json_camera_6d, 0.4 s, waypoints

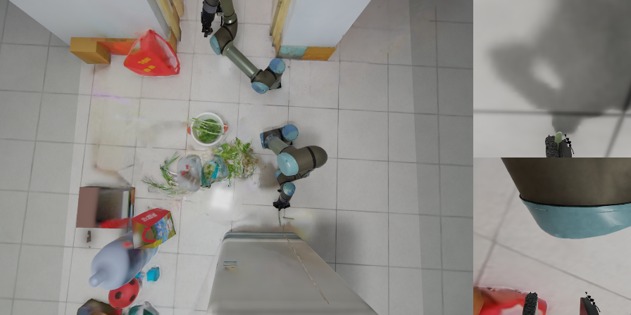R -206 -808 1172, -32 19 93, 37 93 -6, 32. L 330 396 1391, -2 66 75, 100 4 0, 3. Camera 1446, 0 -7 -100
{"right": {"position": [-0.206, -0.808, 1.172], "rotation": [0.872, -0.322, 0.367, 0.368, 0.928, -0.058], "gripper": 0.032}, "left": {"position": [0.330, 0.396, 1.391], "rotation": [0.033, -0.754, 0.656, 0.999, 0.039, -0.005], "gripper": 0.003}}

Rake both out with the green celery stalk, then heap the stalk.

{"right": {"position": [-0.206, -0.807, 1.172], "rotation": [0.873, -0.322, 0.367, 0.367, 0.928, -0.058], "gripper": 0.032}, "left": {"position": [0.331, 0.402, 1.392], "rotation": [0.033, -0.757, 0.653, 0.999, 0.040, -0.004], "gripper": 0.000}}
